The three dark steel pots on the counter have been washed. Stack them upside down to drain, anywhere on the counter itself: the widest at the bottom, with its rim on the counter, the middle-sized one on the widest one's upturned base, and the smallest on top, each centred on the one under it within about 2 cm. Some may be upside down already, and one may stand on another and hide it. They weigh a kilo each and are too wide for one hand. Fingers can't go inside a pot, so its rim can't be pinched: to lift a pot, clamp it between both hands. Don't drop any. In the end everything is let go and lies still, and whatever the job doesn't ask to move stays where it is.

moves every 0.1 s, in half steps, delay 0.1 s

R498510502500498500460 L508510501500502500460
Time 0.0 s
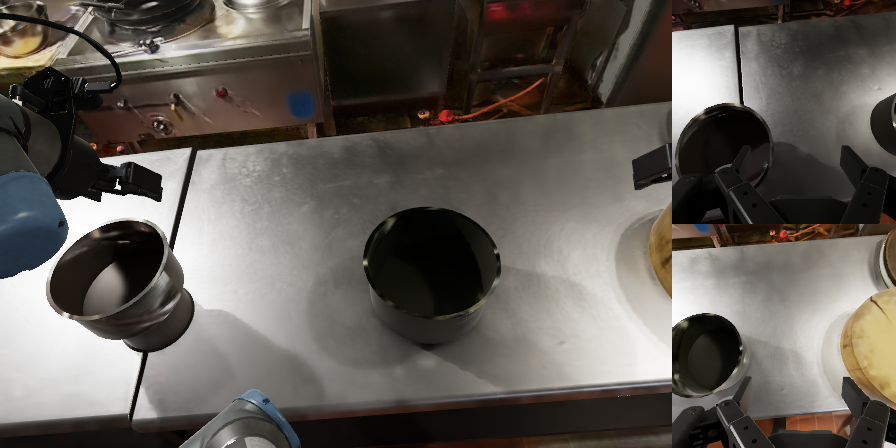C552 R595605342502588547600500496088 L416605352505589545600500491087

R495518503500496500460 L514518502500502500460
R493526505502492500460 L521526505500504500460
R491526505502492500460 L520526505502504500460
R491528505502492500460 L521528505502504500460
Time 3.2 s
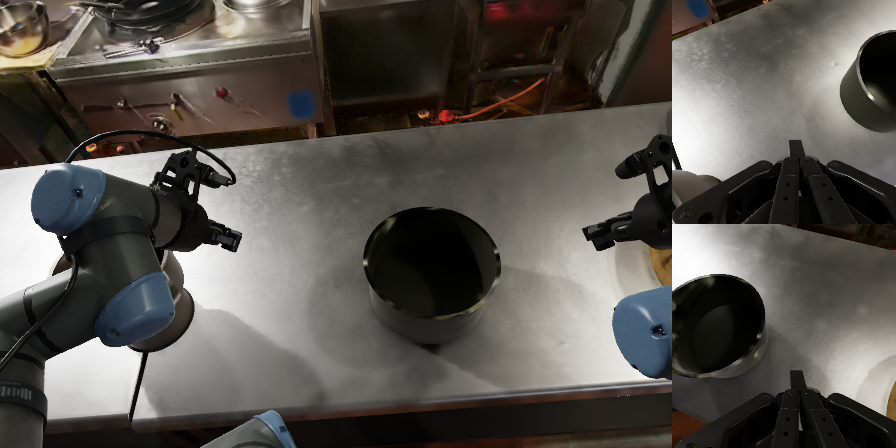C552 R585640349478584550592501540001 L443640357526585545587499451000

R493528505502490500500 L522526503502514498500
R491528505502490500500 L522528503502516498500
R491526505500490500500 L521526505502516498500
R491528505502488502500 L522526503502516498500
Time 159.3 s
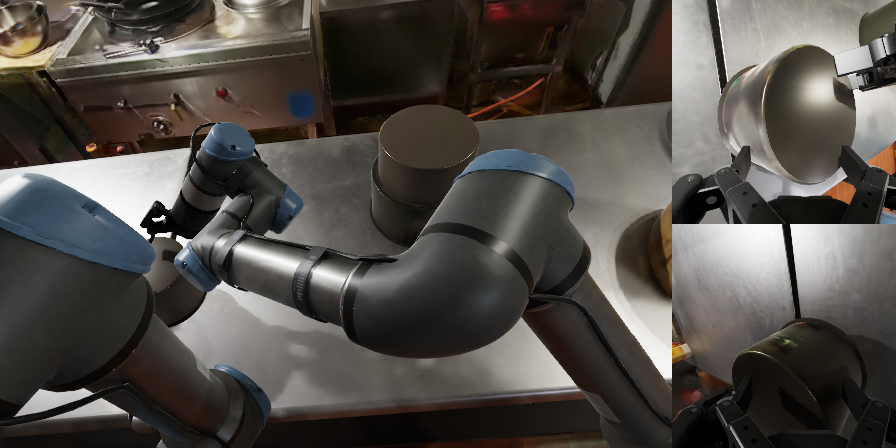C552 R398668371439578488579560489088 L384667353559578520581441491088

R510476499 L523484511
R508476499 L523484509
R510476501 L523486511
R510476499 L523486509
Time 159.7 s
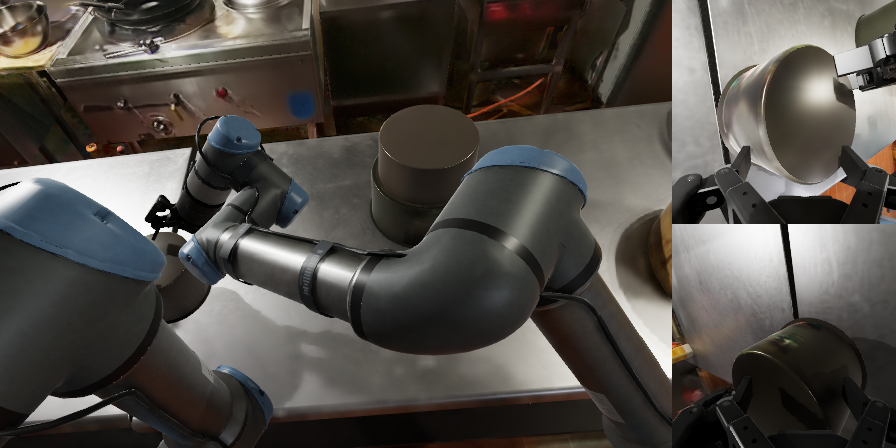C552 R401666373439578488579561489088 L386665354559578520580441491088

R510476499 L523486511
R508476499 L523484511
R508476501 L523484511
R510476499 L523484509
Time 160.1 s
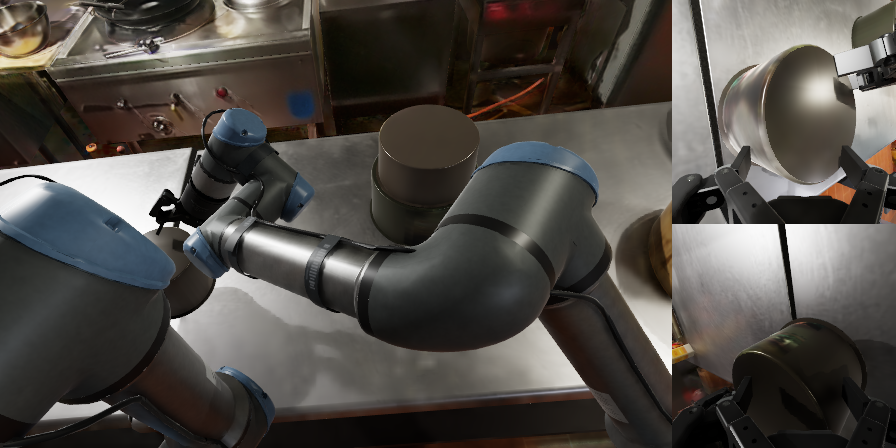C552 R404664374439578488579561489088 L389663356559578520580441491088

R510476499 L525486510
R510476499 L525486512
R510476501 L523486511
R508476499 L523484511
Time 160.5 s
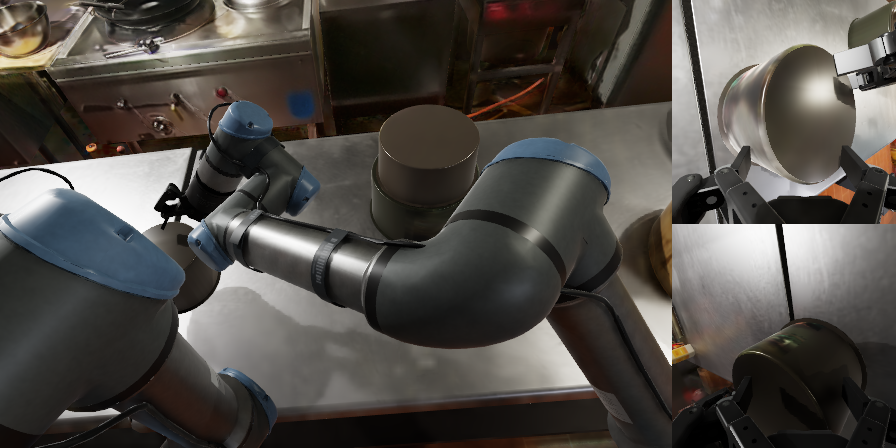C552 R407662376439578488579560489088 L392661357559578520580441491088

R510476499 L523484509
R510478499 L523486509
R510478499 L523486509
R510478501 L525486512
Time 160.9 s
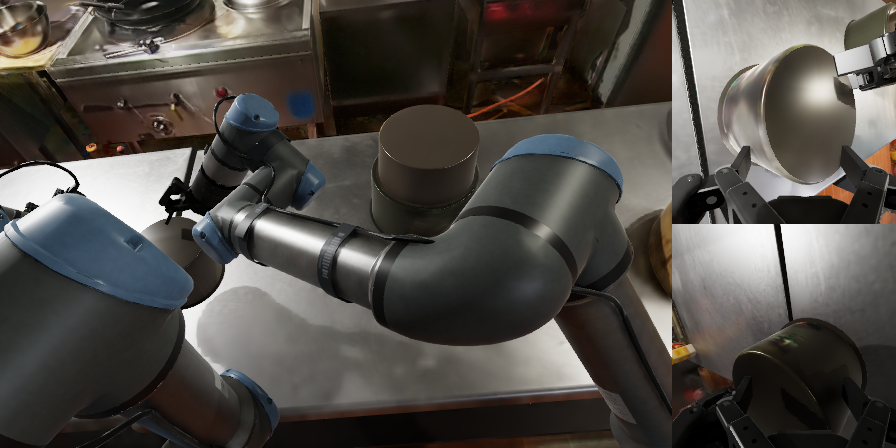C552 R409660377439578488579561489088 L395659359559578520580441491088

R510476499 L523484511
R510478499 L525486512
R510478499 L523486511
R510478501 L525486512
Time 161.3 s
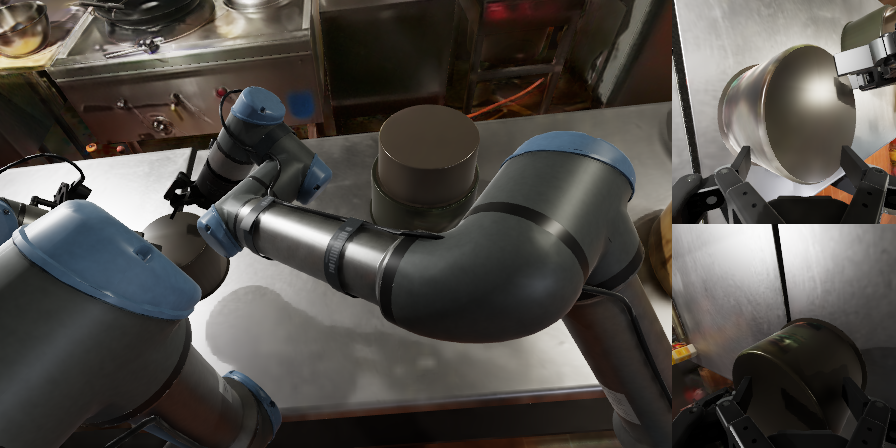C552 R412658379439578488579561489088 L398657360559578520580441491088

R510476499 L523484511
R510476499 L523484509
R510478499 L523486509
R510478499 L523486509
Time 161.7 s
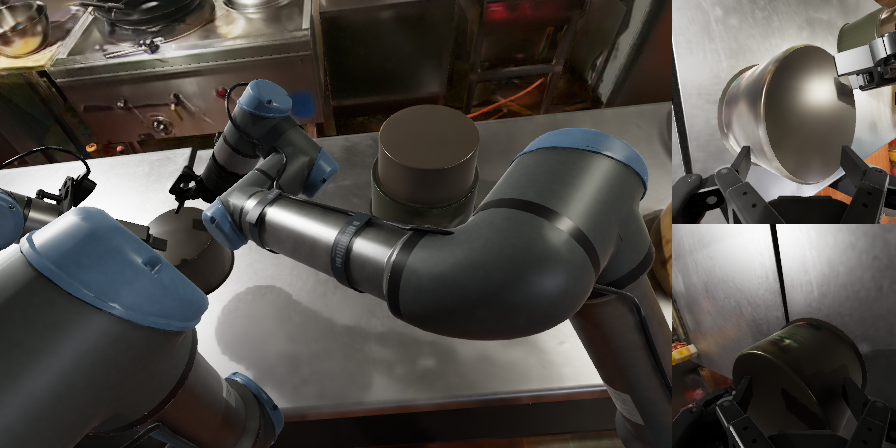C552 R415656380439578488579561489088 L401655362559578520580441491088

R510478499 L525486512
R510478499 L523486511
R510478499 L523486511
R510478499 L523486511
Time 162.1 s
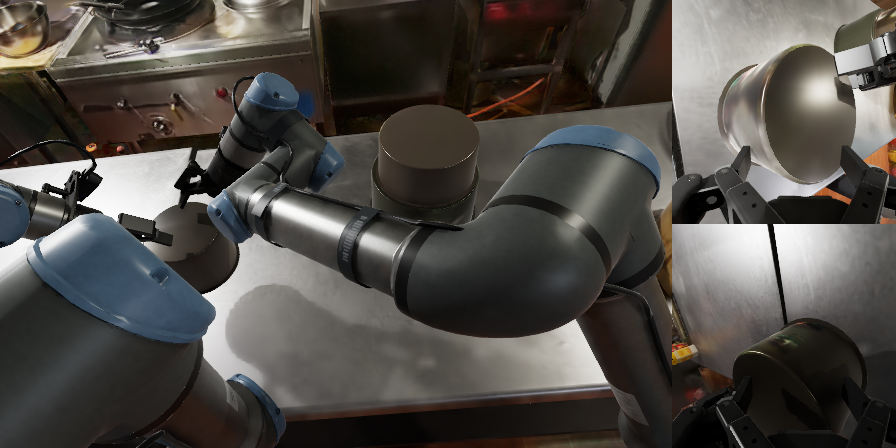C552 R418654382439578488579561489088 L404654363559578519580441491088

R510478499 L525484512
R510478499 L523486509
R510478499 L523484509
R510480499 L525486510
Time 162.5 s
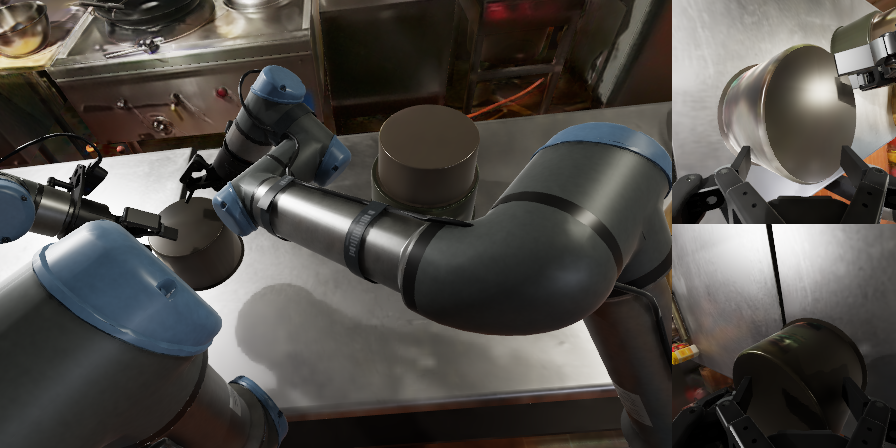C552 R421652383439578488579561489088 L407652365559578520580441491088

R512480502 L525486512
R510480499 L525486512
R510478499 L523484511
R510478499 L523484511
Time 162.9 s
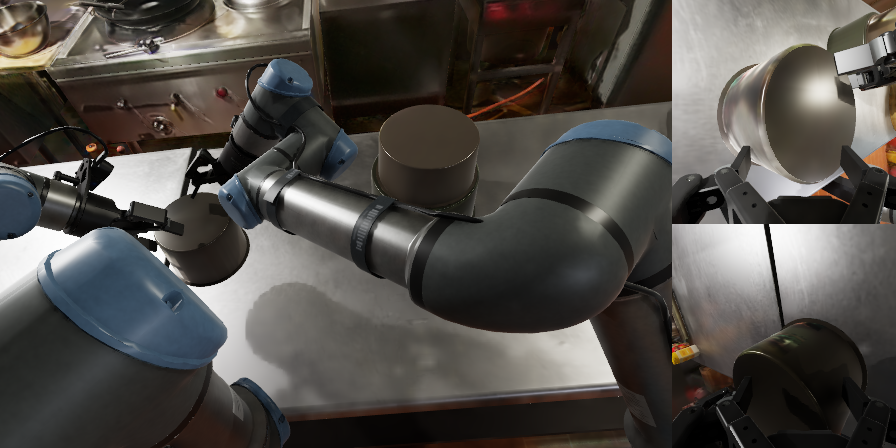C552 R424650385439578488579561489088 L410650366559578519580441491088

R510478499 L523486511
R510478499 L525486512
R510478499 L523486511
R510478499 L523484511
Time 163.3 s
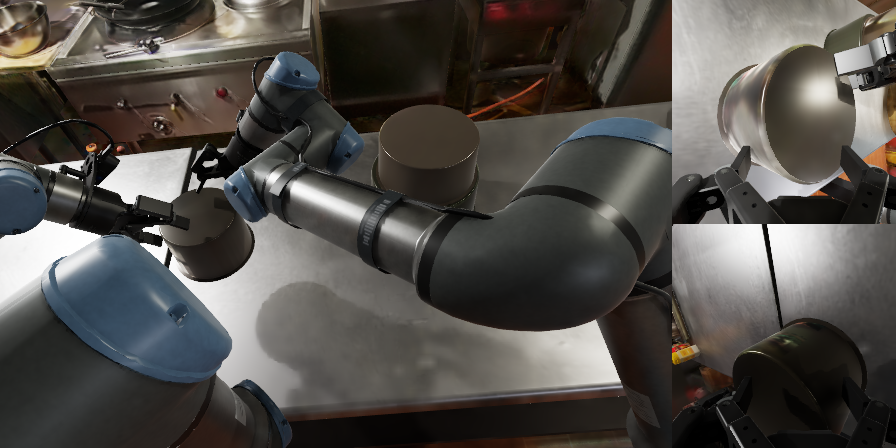C552 R427649386439578488579560489088 L413648367559578519580441491088

R510480499 L523486509
R510480501 L525486510
R510480499 L525486510
R510478501 L525484512
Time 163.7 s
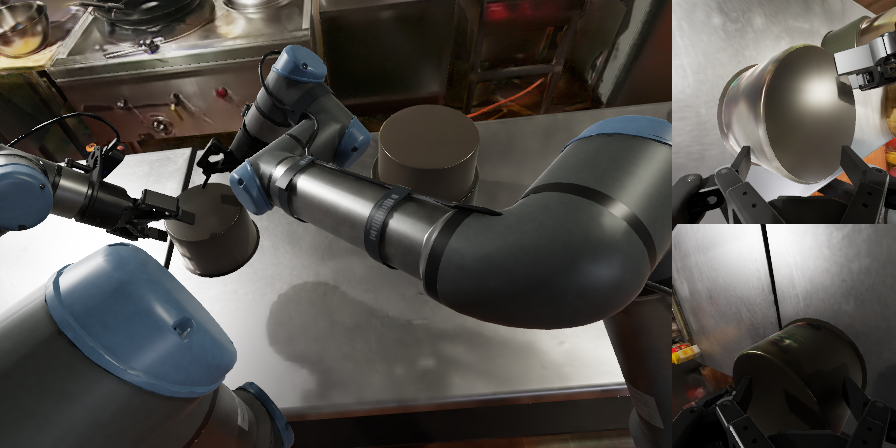C552 R430647387439578488579560489088 L416647369559578519580441492088

R510476499 L523484511
R510478501 L523486511
R510478499 L523486511
R510478499 L523486511
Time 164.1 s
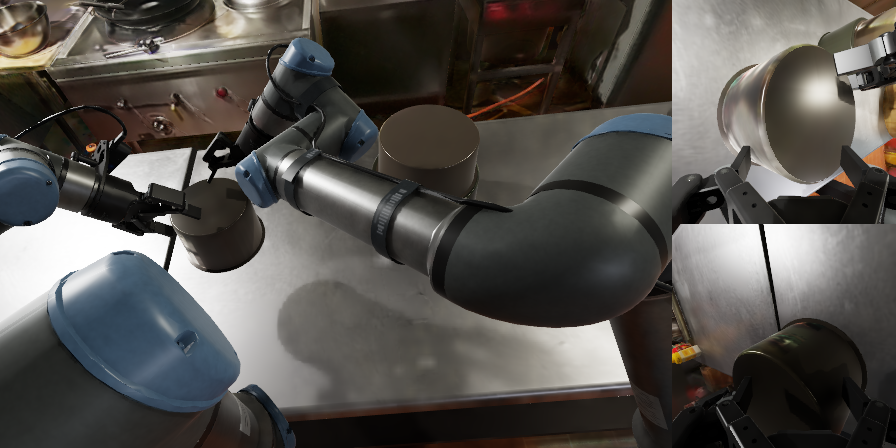C552 R433645389439578488579560489088 L419645370559578519580441492088

R510476499 L523484511
R510478501 L523484511
R510478501 L525484512
R510478501 L523486511
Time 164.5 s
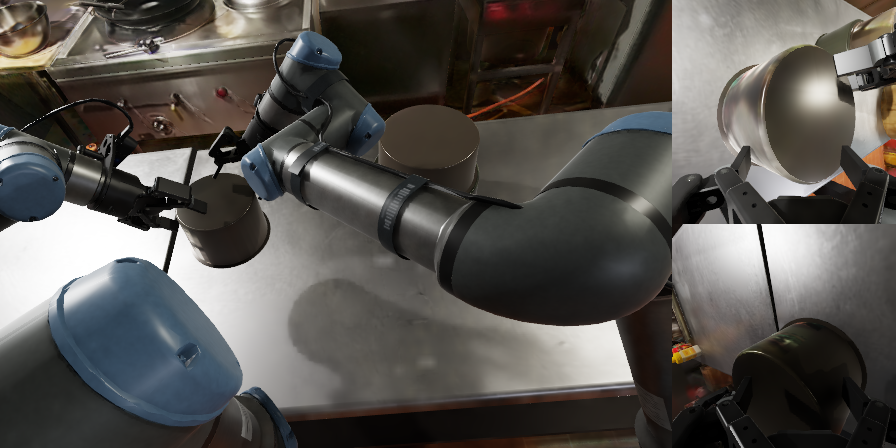C552 R436644390439578488579560489088 L422643372559578519580441492088

R510478501 L525486510
R510478501 L523486509
R510478501 L525484510
R510476499 L523486511
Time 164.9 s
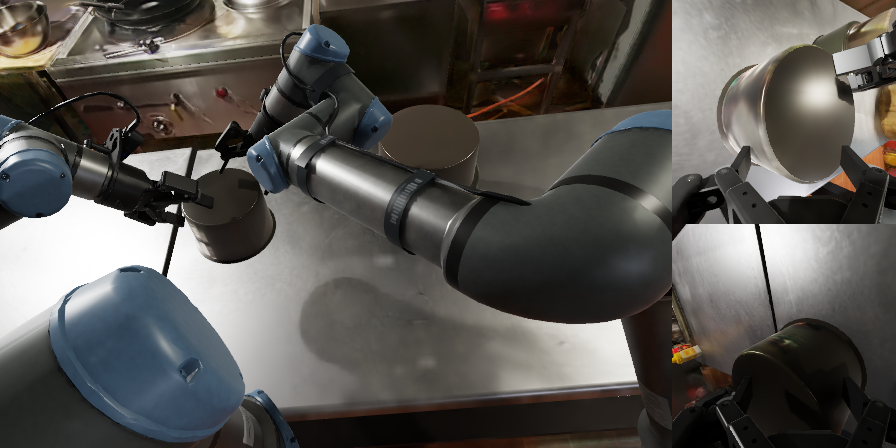C552 R439642392439578488579560489088 L425642373559578519580441492088

R510476501 L523486511
R504480499 L517488508
R502482498 L515490506
R503482496 L515490506
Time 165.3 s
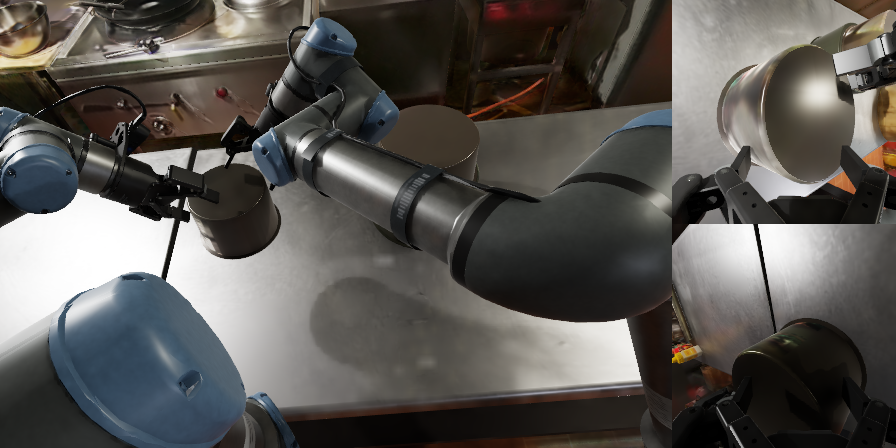C552 R442641393439578488579560489088 L428640374559578519580441492088

R504482499 L517488508
R504480499 L517488508
R502482498 L515488508
R503482496 L515490506
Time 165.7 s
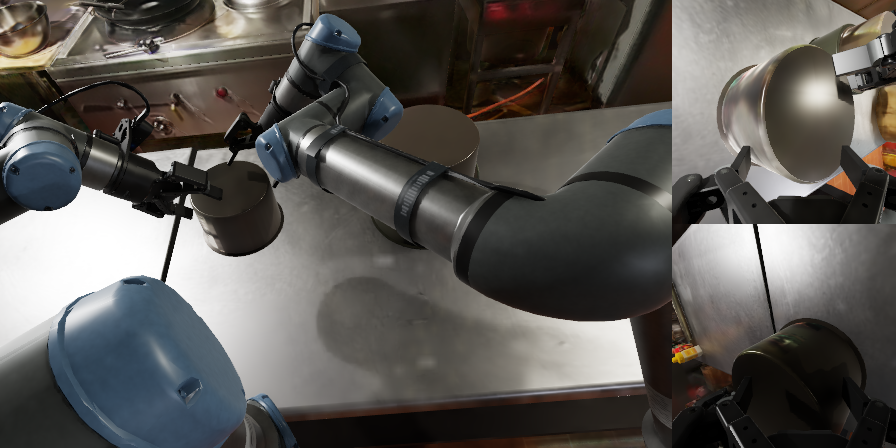C552 R444640394439578488579560489088 L429639375559578519580441492088

R501482496 L513492506
R501482496 L513492506
R499484496 L513492506
R499484496 L511492506
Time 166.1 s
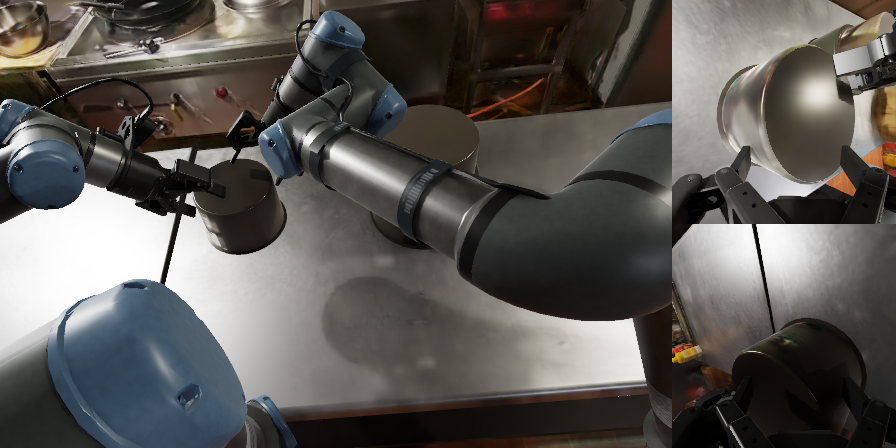C552 R445639394439578488579560489088 L431639376559578519580441492088

R499484496 L511492506
R499484496 L511492506
R499484496 L511492506
R497484495 L510492503
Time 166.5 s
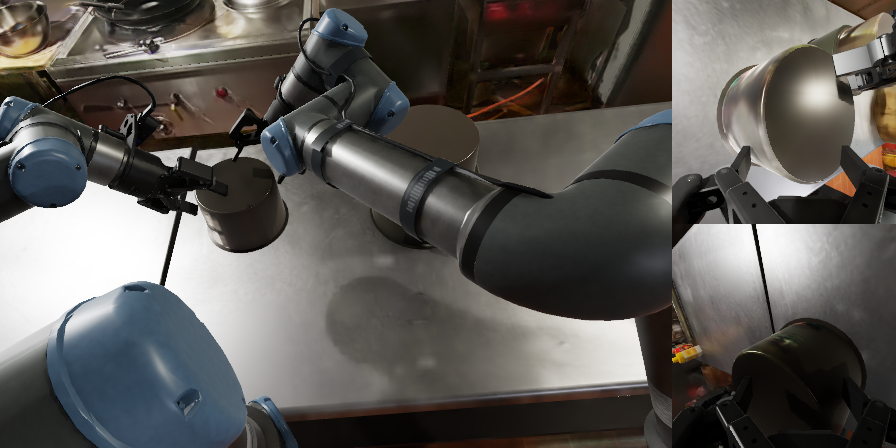C552 R446639395439578488579560489088 L432638376559578519580441492088

R495484495 L510492503
R497484495 L510492503
R497484495 L512492504
R497486495 L511492506
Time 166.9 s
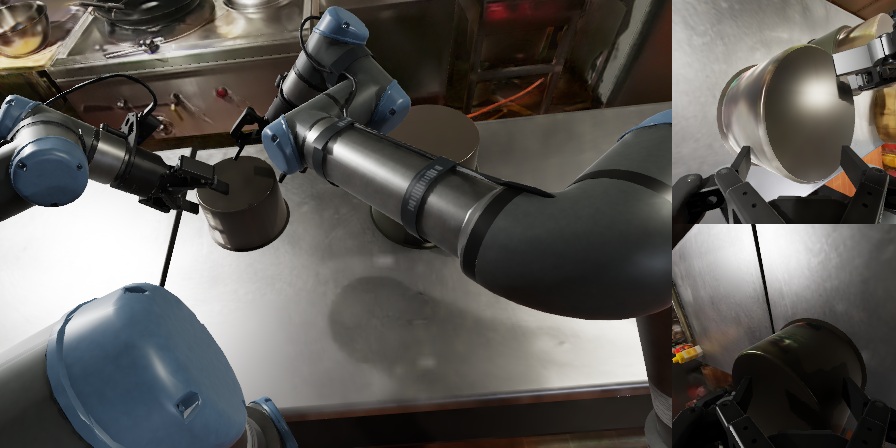C552 R447638395439578488579560489088 L432638377559578519580441492088

R497484495 L511492506
R497484495 L511492506
R497484495 L512492504
R497484495 L510494503
